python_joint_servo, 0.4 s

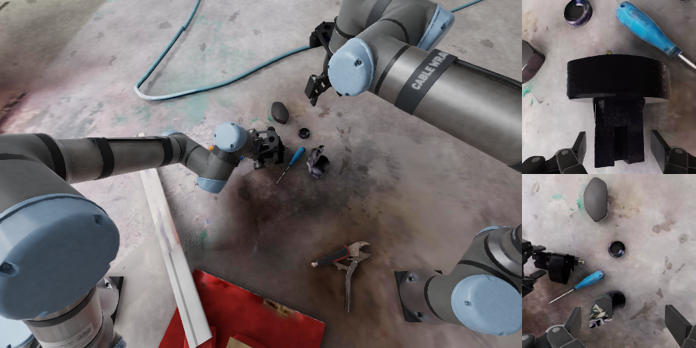R joints -49 -106 -83 -82 90 18, 542 -204 260, 0 0 -100, 38 -92 0, 88. L joints -125 -125 -106 -14 88 48, 491 -15 28, 33 -28 -90, -94 -17 -30, 71. Camera 78 -1 785, 39 -1 -92, -2 -100 0
right.servo_j([-0.854, -1.847, -1.445, -1.426, 1.572, 0.321])
right.gripper.move(0.088)
left.servo_j([-2.176, -2.178, -1.848, -0.238, 1.534, 0.829])
left.gripper.move(0.071)

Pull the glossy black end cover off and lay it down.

right.gripper.move(0.087)
left.servo_j([-2.171, -2.055, -1.902, -0.307, 1.532, 0.834])
left.gripper.move(0.070)
